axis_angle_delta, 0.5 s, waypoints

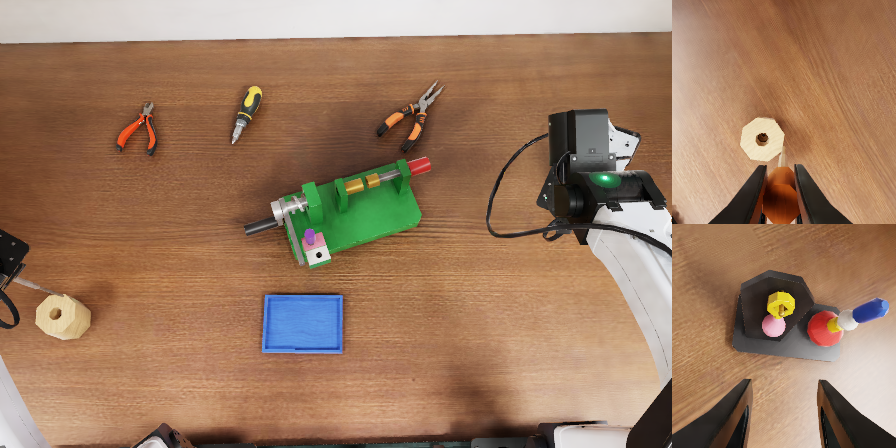R 353 -330 159, 36 -51 -78, -55 -79 26, 35. L 238 450 232, 28 34 -90, 86 -50 8, 14. Camera 39 34 883, 36 0 -93, -2 -100 -1

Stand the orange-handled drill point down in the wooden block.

right position: 0.0 0.0 0.0; gripper: 3.6
left position: -1.4 0.2 -0.1; rotation: 0.93 0.34 0.16 4.7; gripper: 0.0
